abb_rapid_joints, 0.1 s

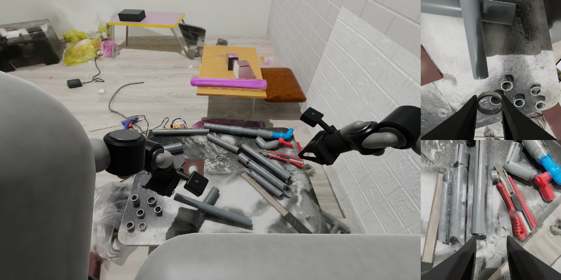R joints 5 73 0 -139 44 54 -22, 456 -208 132, 37 40 -84, 72 -69 -1, 30. L joints -47 75 -77 -136 -26 32 -61, 343 179 114, 1 -1 -100, -92 39 -2, 24. Torso joints 160. Base. Camera 63 58 611, 68 2 -73, 1 -100 -2
T_ROB_R: MoveAbsJ [4.6,72.6,-0.5,-139.1,44.0,54.3,-22.3], vmax, fine, tool0;
T_ROB_R: g_MoveTo 30.2;
T_ROB_L: MoveAbsJ [-47.0,74.7,-76.9,-136.1,-26.2,32.2,-60.6], vmax, fine, tool0;
T_ROB_L: g_MoveTo 24.1;
Set_torso [160.0];
Set_base [0.0,0.0,0.0];

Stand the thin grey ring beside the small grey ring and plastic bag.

T_ROB_L: MoveAbsJ [-50.2,79.1,-84.0,-135.9,-26.4,26.2,-56.3], vmax, fine, tool0;
T_ROB_L: g_MoveTo 18.3;
